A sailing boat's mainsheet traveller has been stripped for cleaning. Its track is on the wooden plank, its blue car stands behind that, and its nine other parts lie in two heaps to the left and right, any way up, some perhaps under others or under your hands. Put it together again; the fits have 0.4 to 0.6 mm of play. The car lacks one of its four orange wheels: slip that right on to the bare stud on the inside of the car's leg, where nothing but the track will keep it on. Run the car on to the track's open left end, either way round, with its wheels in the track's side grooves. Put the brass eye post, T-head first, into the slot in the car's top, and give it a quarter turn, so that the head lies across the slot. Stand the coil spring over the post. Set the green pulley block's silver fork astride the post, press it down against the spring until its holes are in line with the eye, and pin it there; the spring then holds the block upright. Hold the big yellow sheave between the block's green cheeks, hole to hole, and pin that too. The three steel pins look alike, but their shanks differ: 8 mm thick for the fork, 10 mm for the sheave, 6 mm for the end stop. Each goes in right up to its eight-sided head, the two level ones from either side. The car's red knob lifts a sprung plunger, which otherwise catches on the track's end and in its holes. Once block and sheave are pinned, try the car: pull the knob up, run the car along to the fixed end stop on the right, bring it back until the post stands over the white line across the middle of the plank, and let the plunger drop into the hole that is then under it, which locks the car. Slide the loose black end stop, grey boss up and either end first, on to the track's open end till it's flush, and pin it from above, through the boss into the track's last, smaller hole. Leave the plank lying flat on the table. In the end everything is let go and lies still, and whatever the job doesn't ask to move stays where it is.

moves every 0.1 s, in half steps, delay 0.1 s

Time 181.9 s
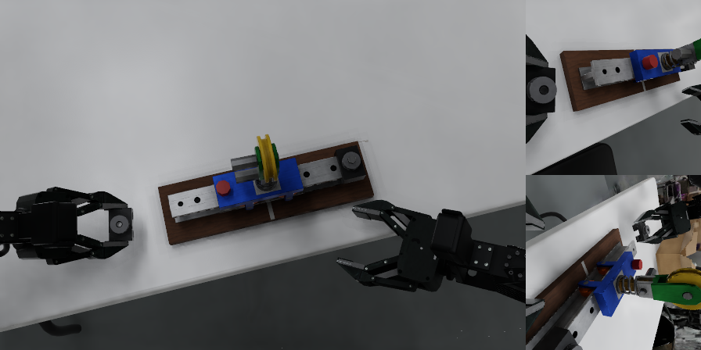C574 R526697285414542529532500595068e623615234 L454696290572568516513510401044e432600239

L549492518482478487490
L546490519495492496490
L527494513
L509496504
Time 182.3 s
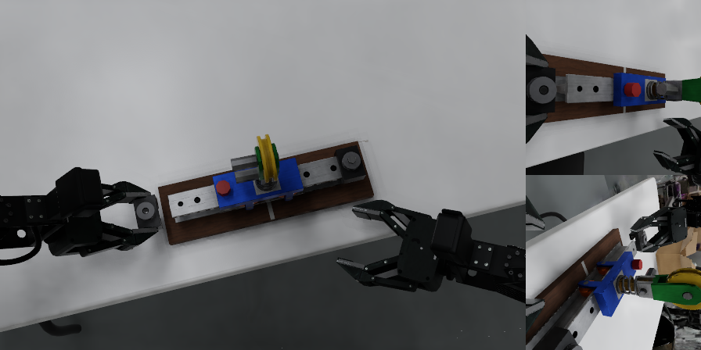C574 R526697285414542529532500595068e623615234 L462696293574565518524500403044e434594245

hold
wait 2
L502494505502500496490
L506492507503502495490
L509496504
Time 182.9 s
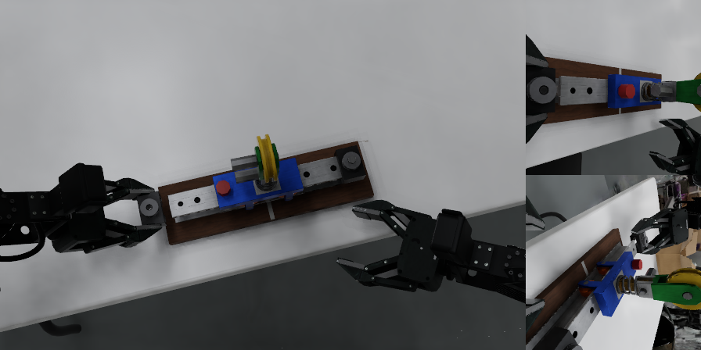C574 R526697285414542529532500595068e623615234 L462695294575564518523501403044e434594245

L513500501
L510500502
L506498501
L504498502
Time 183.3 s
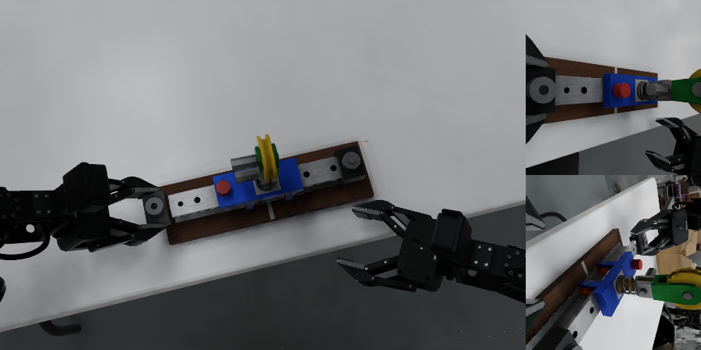C574 R526697285414542529532500595068e623615234 L464695294575563518523501403044e434595245

L505498503
L505498503
L505498503
L510500502
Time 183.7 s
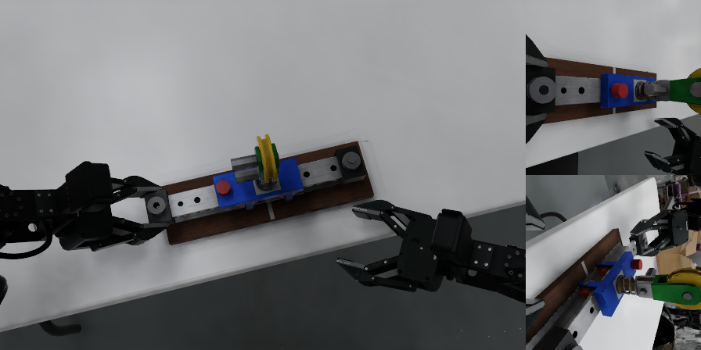C574 R526697285414542529532500595068e623615234 L465695294575563518523501403044e435594246

L514500504
L512498503
L505498503
hold
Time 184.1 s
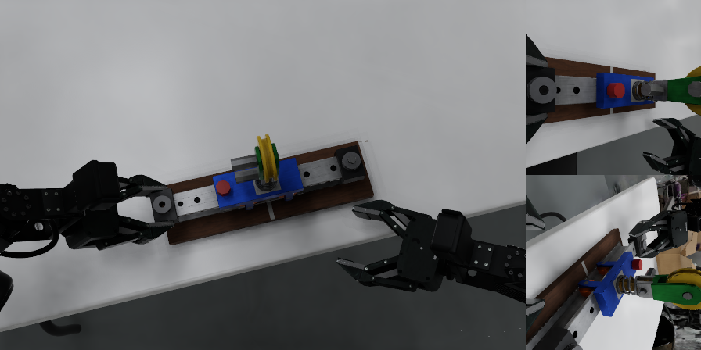C574 R526697285414542529532500595068e623615234 L467695294575563518523501403044e435594246

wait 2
L499498502500500500509
hold
L505498503
L512498503
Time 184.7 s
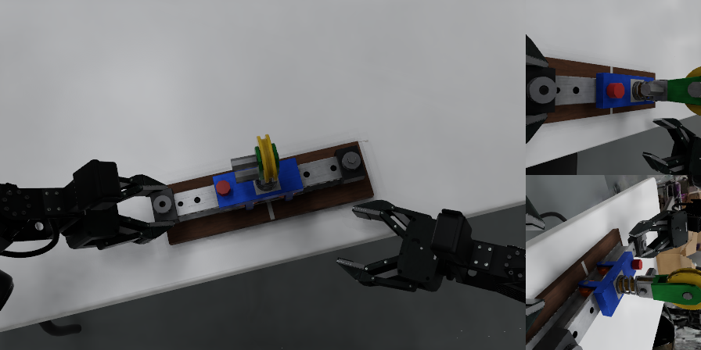C574 R526697285414542529532500595068e623615234 L467695294575563518523501403044e436594247

L514498504
L514500504
L514500504
L514500504
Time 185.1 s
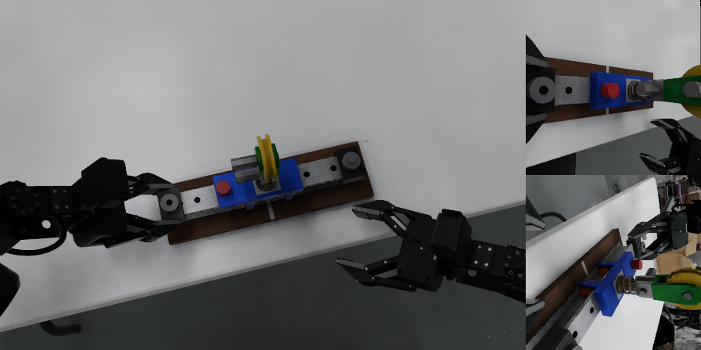C574 R526697285414542529532500595068e623615234 L470695295575563518523501403044e437593248

L514500504
L514500504
L507500503
hold
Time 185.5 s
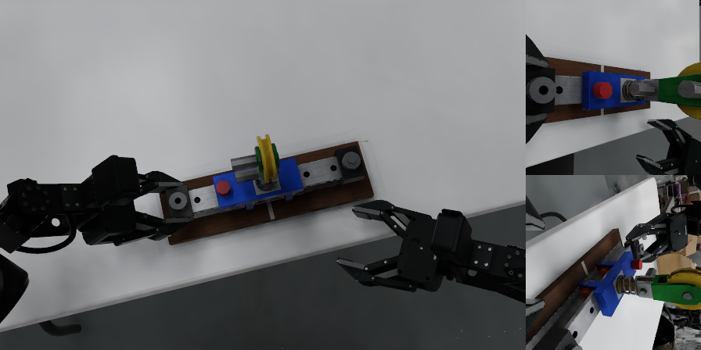C574 R526697285414542529532500595068e623615234 L472695295575563518523501403044e438593248

hold
hold
L499500502500498500514
L500500500500498500514
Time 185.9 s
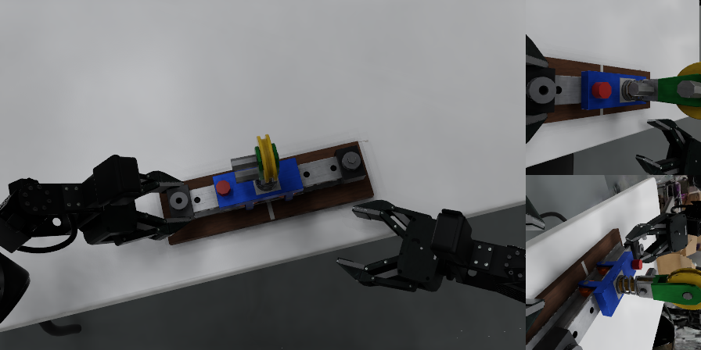C574 R526697285414542529532500595068e623615234 L472695296575563518523501403048e438593249

L501500498500500500510
hold
hold
hold
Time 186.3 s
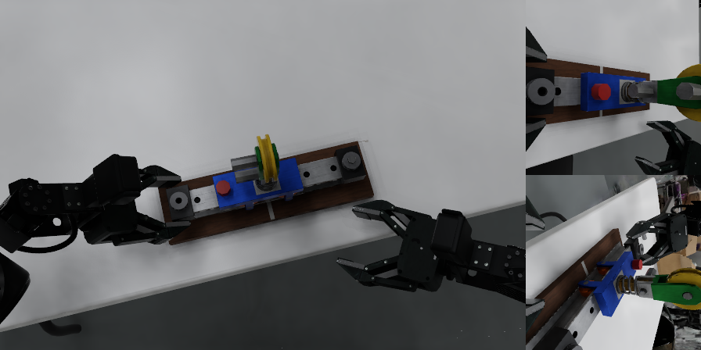C574 R526697285414542529532500595068e623615234 L472694296575563519523501403057e437590250

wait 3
L498472499
L498446499
L478442510486478507500
L462454511472458513500
L458472509466450515500
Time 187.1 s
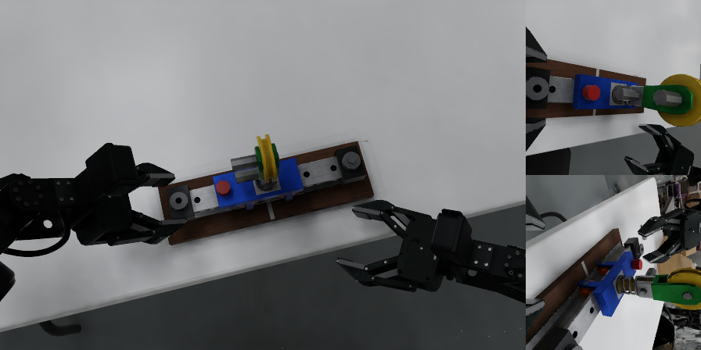C574 R526697285414542529532500595068e623615234 L469686295569569522537491408057e436577254

L457488511464446516500e487420509
L460500506463448518500e488436503
L464496512466446515500
L465498510465446514500
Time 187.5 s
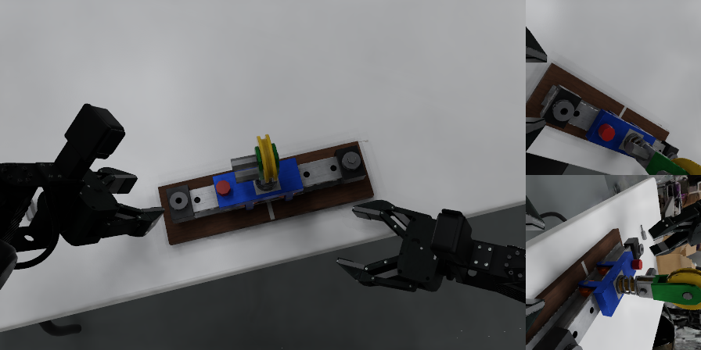C574 R526697285414542529532500595068e623615234 L459687296549584524573477435057e435562257

L466500506464448516500
L467500509466450517500
L466502511466450517500e500494500
L465502513464448516500e495510497
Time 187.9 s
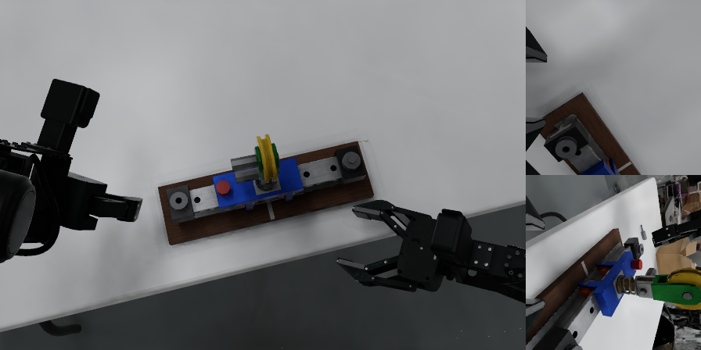C574 R526697285414542529532500595068e623615234 L450689295528595513594476475057e437558258

L465502514465446513500
L463508509466448515500
L464510506465448519500
L469510505466454515500
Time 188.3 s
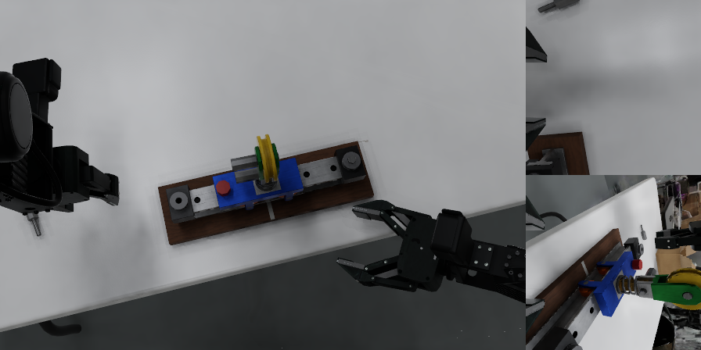C574 R526697285414542529532500595068e623615234 L442689296514599495597487521057e439565258

L471510506473458512500e508594484
L477512502481470509500e503586479
L487512499487478505500
L498510499493488501500
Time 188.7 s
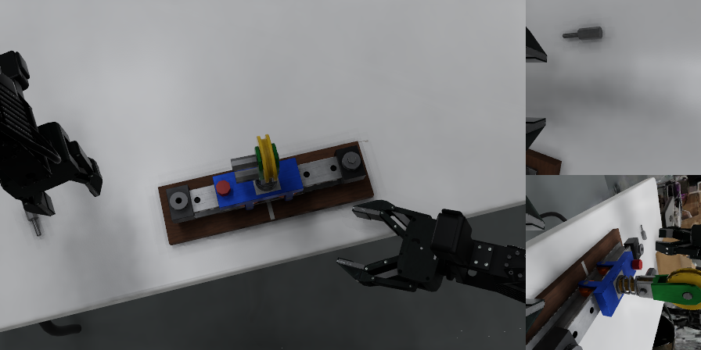C574 R526697285414542529532500595068e623615234 L436690297509598482590500544057e440579256

L503508499
L504504500
hold
hold
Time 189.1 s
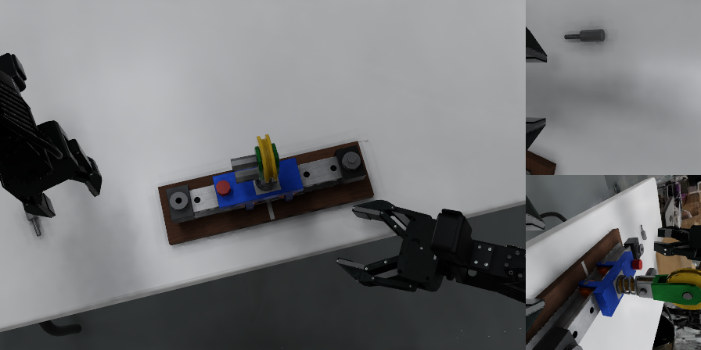C574 R526697285414542529532500595068e623615234 L437691297510598481589500545057e442584255

hold
L496502498e496496500
L481508498501496503500e495506496
L461516498504492506500e493516490
L444520496506490507500e494528484
L432520495507490508500e499544478
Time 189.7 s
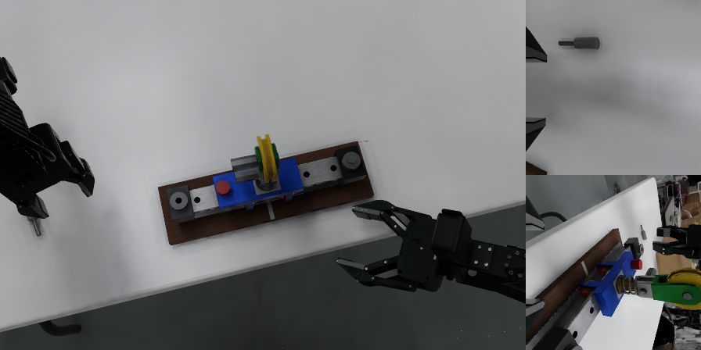C574 R526697285414542529532500595068e623615234 L429693296507598484587502549057e442588253

L435518497510492507500e503554470
L451516506514492504500e504566462
L442514497510500511500e494568451
L434510489510506516500e491570443
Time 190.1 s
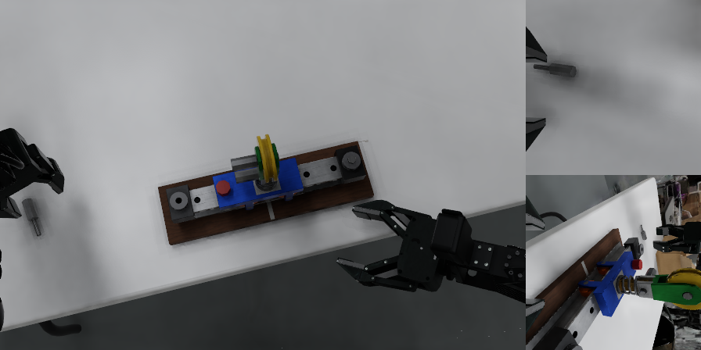C574 R526697285414542529532500595068e623615234 L421695299506600493584499554057e443597248

L444506487510512516500e498570442
L473506487510514511500e503558451
L495502496510514507500e502546457
L504502495507512503500e501534465
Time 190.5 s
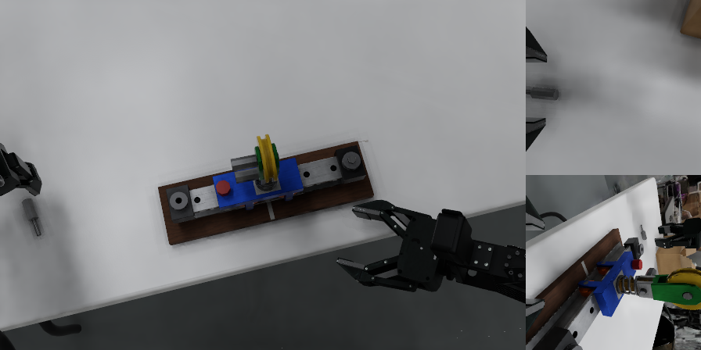C574 R526697285414542529532500595068e623615234 L415695298498600502589500546057e443608239

L505500494504510502500e501522474
L504500495504506502500e500514485
Le500506491
L497502497
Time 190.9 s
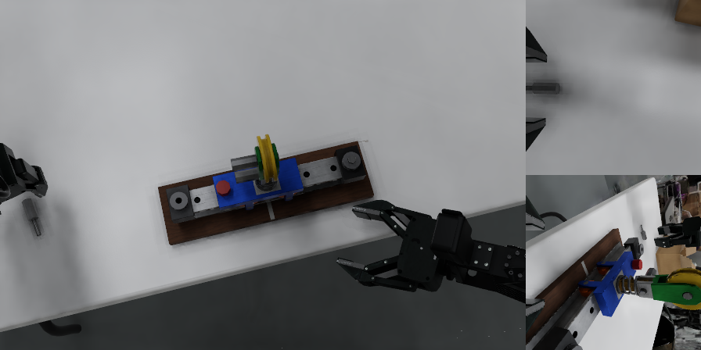C574 R526697285414542529532500595068e623615234 L416695298498600505591500542057e443612235

L496500498
L494498499
L496498500
L496500498
hold
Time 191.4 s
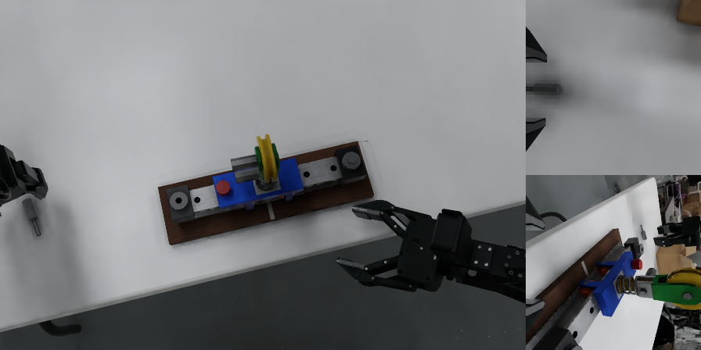C574 R526697285414542529532500595068e623615234 L416695298497600505591500542057e443612235

hold
L497512501498500499481
L497526501498502499481
L499536502500502500487
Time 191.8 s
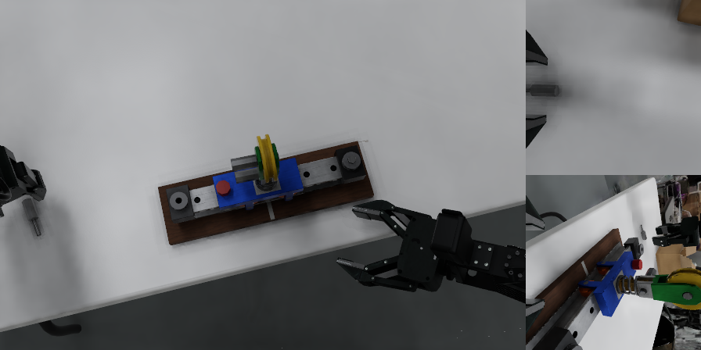C574 R526697285414542529532500595068e623615234 L416698298498600504591500541042e443611236

L498542499
L501536498
L500526500
L501510503
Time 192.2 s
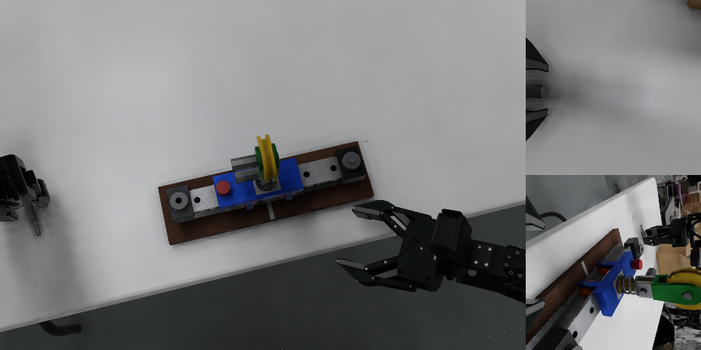C574 R526697285414542529532500595068e623615234 L416706298497600505591501541039e442609238

hold
Le493494501
Le493494501
L493500497
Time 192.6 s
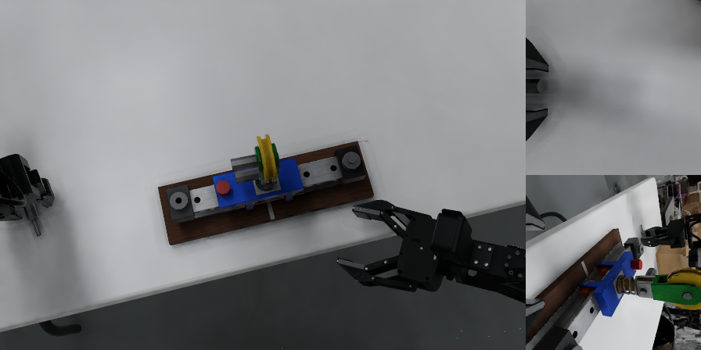C574 R526697285414542529532500595068e623615234 L416706298497600504591501541039e442608239

hold
L505500503
L504502500
hold
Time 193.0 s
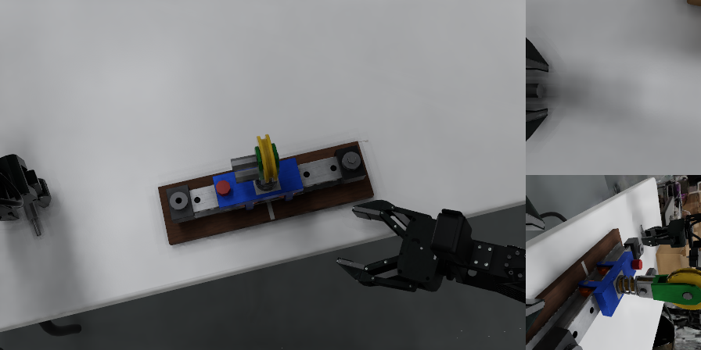C574 R526697285414542529532500595068e623615234 L416706298498600504591500541039e442608238

hold
hold
hold
hold
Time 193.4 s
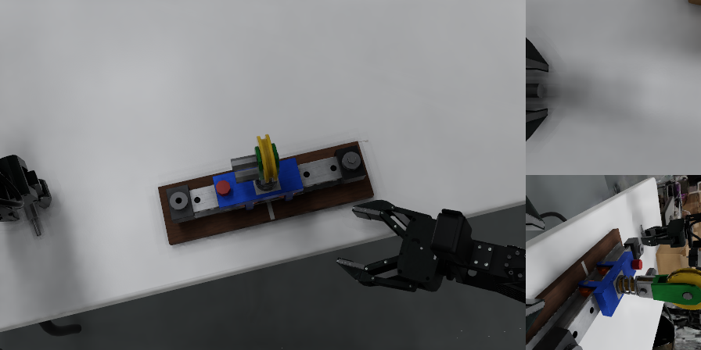C574 R526697285414542529532500595068e623615234 L416706298498600504591500541039e442608238

L500500500500500500462
L500500500500500500462
L500500500500500500475
L500500500500500500488
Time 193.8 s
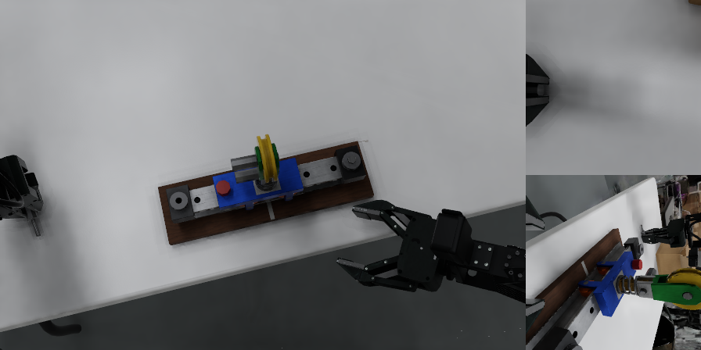C574 R526697285414542529532500595068e623615234 L416706298498600504591500541014e442608238

L500500500500500500488
L500500500500500500488
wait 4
L500468500
L500436500
L531428505531508504490
L568434501558516507490
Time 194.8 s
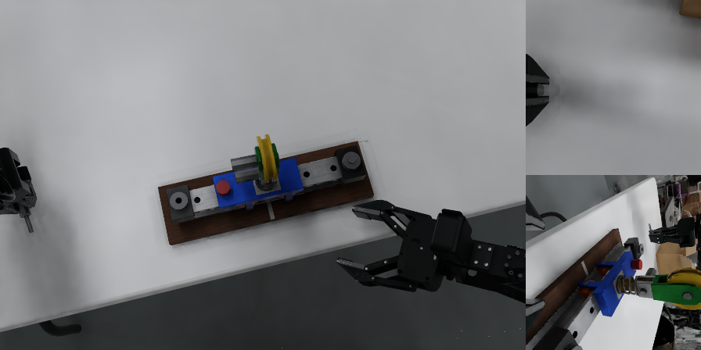C574 R526697285414542529532500595068e623615234 L416695300497599510592499540014e443614228

L603446482575522509490e546614272
L616446472584524510490e535582249
L619450463583526512490e522542252
L618464455573526509490e516504294
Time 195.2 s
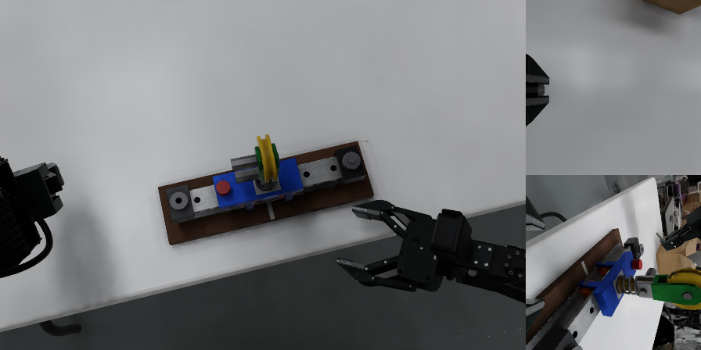C574 R526697285414542529532500595068e623615234 L435682302495577563597488522014e449627195

L608472462566524509490
L603474468564524510490
L606474472565522508490
L604474475566522506490
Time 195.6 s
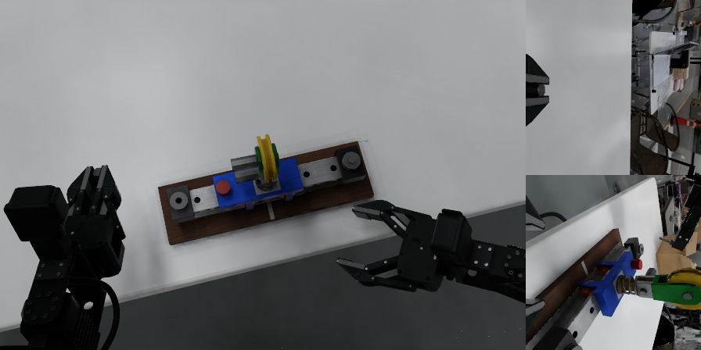C574 R526697285414542529532500595068e623615234 L454672299503535594600491500014e453627170

L600482480564522505490e526510514
L593490484561520506490e520520556
L563518492540514505490
L533546500517506501490
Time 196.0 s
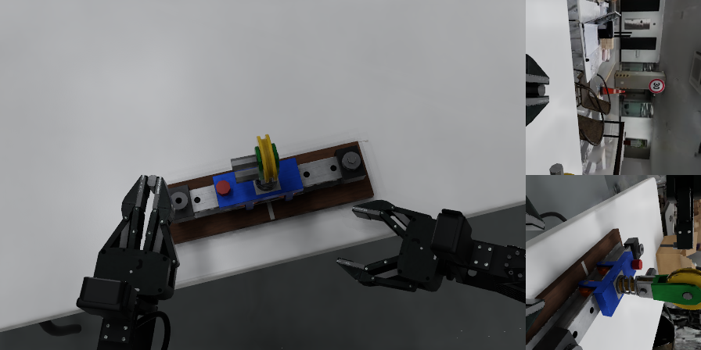C574 R526697285414542529532500595068e623615234 L470670296514497599599499486014e458629173

L511532505e499508539
L506508507e489500515
L503496503
hold
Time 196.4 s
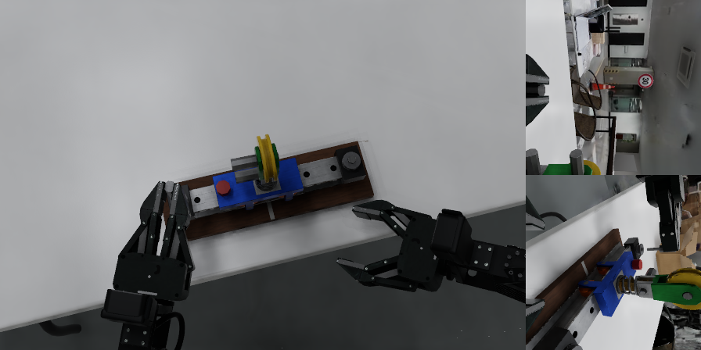C574 R526697285414542529532500595068e623615234 L471674296514495599599499486014e459631179

hold
L504504500497502501490
L505508498
L503508497
L503512497e482498509
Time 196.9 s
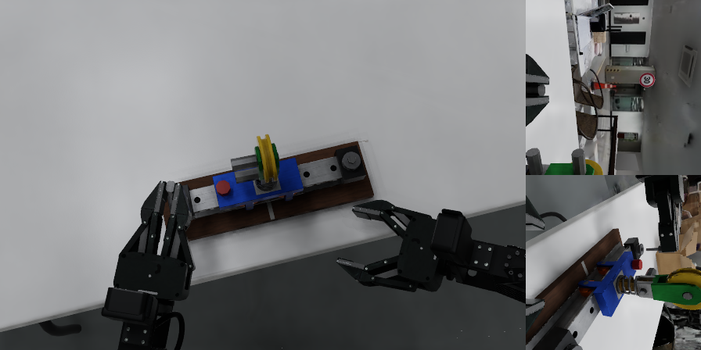C574 R526697285414542529532500595068e623615234 L471675296515496599599499485014e458631180

L504506500e479498512
L502504501
L500504500
L500504500
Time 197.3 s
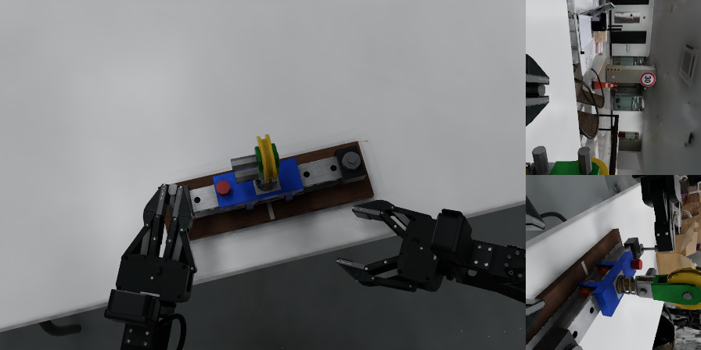C574 R526697285414542529532500595068e623615234 L472676296515496599599499485014e456630181

L502504501
L504504502e487498509
L504508502e487498514
L502514501
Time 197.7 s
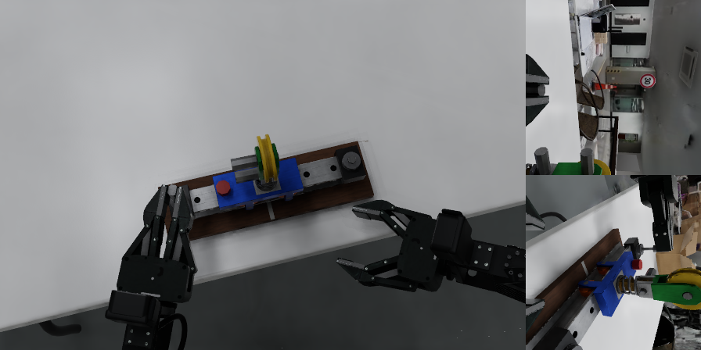C574 R526697285414542529532500595068e623615234 L472677296515496599599499485014e456630183

L502510501
L504510502
L504512502
L504510502
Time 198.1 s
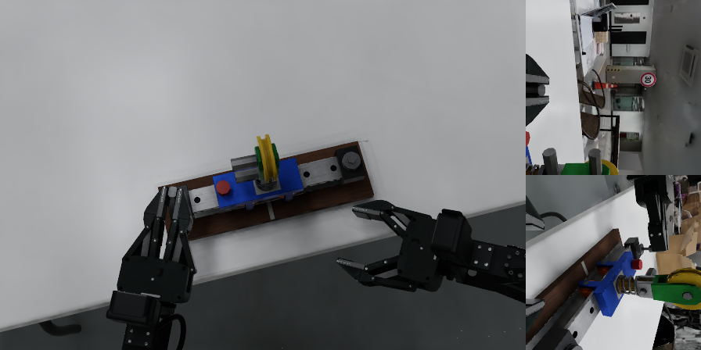C574 R526697285414542529532500595068e623615234 L471680296515496599599499485014e456631186

L504508502e493500515
L504510502e493500519
L504510502
L502510501
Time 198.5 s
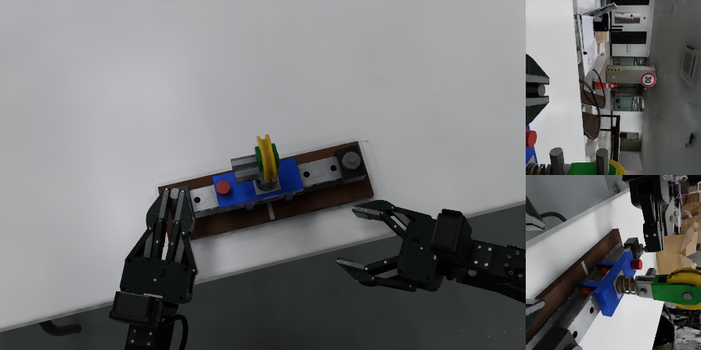C574 R526697285414542529532500595068e623615234 L472682296515496599599499485014e456631189

L504512502
L504510502
L504504502
L504504502e493498501
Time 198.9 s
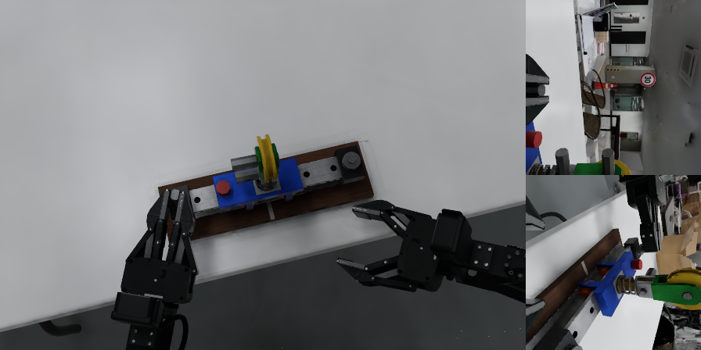C574 R526697285414542529532500595068e623615234 L472683296515496599599499485014e457631191

L500500500
L500500500500500500490
hold
hold
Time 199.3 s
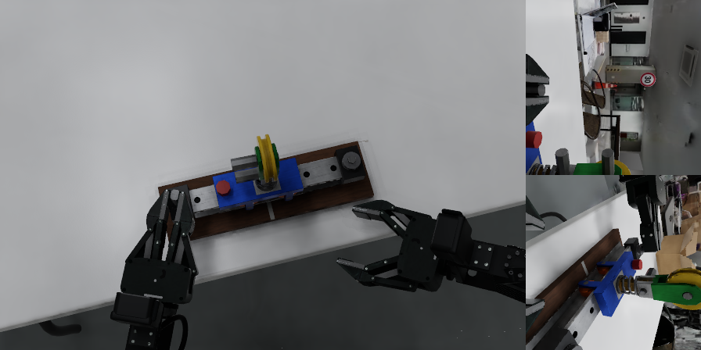C574 R526697285414542529532500595068e623615234 L472683296515495599599499485014e456631191

hold
hold
L500500500500500500514
L500500500500500500514
L500500500500500500511
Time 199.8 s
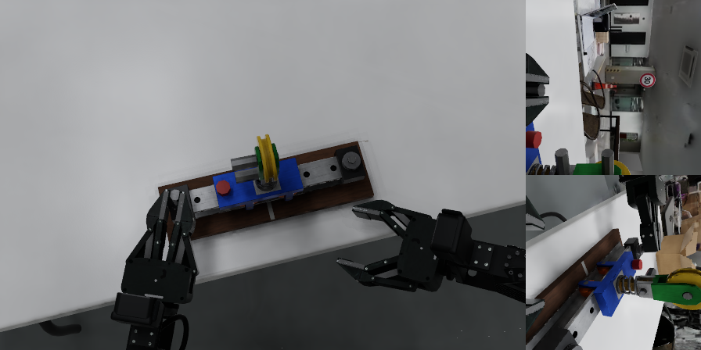C574 R526697285414542529532500595068e623615234 L472683296515495599599499485024e456631192

hold
hold
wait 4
L500474500
L500448500
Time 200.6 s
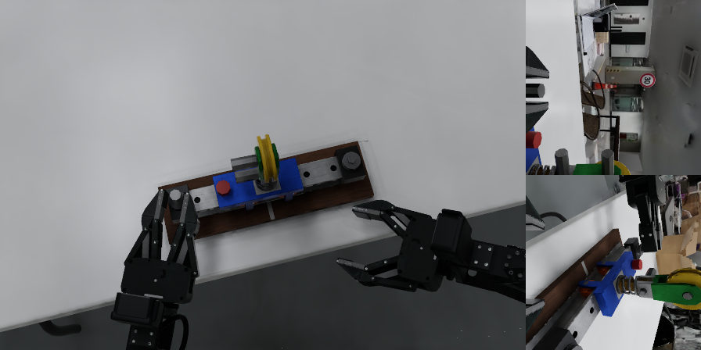C574 R526697285414542529532500595068e623615234 L472681297514496599599498486026e454630188

L495428473
L494424451
L494446446
L495468454
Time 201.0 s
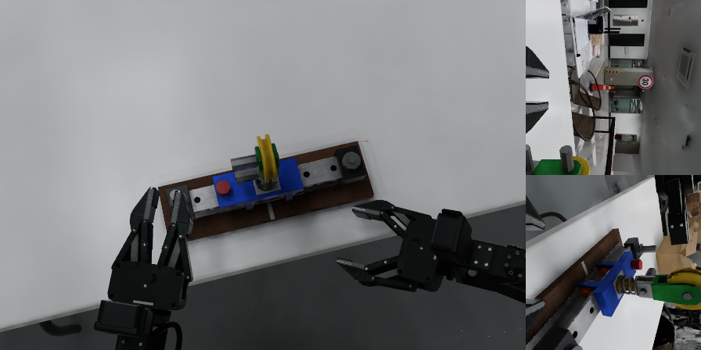C574 R526697285414542529532500595068e623615234 L471667291514495599599498486026e444626177

L497490474
L498498490
hold
hold
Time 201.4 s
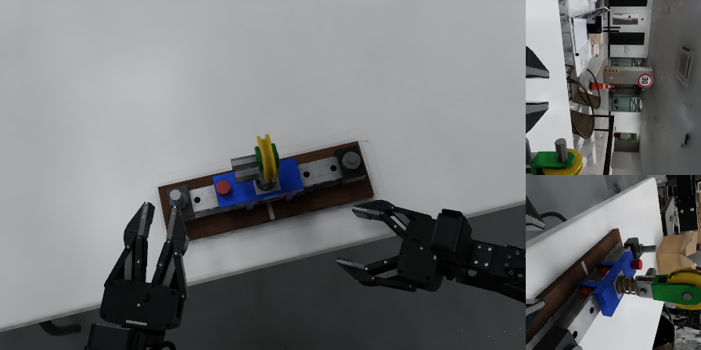C574 R526697285414542529532500595068e623615234 L470666288515495599599498485026e441624173

hold
hold
hold
hold
